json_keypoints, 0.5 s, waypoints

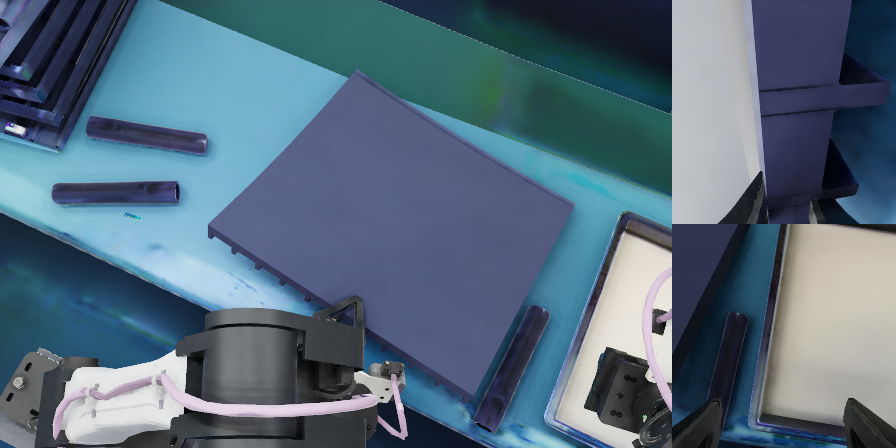R 290 -274 203, 51 8 -86, 14 -99 -1, 63. L 240 36 112, 89 -3 -46, -45 6 -89, 16. Camera 65 -25 959, 30 14 -94, 43 -90 0
{"right": {"points": [229.1, -284.2, 305.9, 284.1, -233.2, 203.4, 295.7, -315.6, 202.4]}, "left": {"points": [133.3, 40.3, 166.8, 231.8, 37.6, 96.1, 248.2, 35.3, 128.1]}}

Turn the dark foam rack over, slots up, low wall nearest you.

{"right": {"points": [229.2, -284.1, 305.9, 284.0, -232.6, 203.3, 295.7, -315.8, 202.2]}, "left": {"points": [145.1, 52.7, 237.0, 246.1, 49.8, 171.4, 255.4, 48.1, 189.0]}}
